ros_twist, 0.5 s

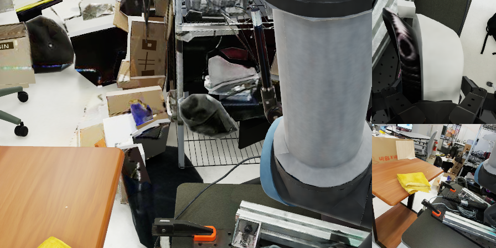R 47 -242 72, 1 0 -100, 27 -96 0, 85. Camera 271 454 548, 6 -85 -52, -100 -7 0

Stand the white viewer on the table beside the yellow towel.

twist: {linear: {x: 0.000, y: 0.000, z: 0.000}, angular: {x: 0.00, y: 0.01, z: 0.00}}
gripper: {position: 0.045}
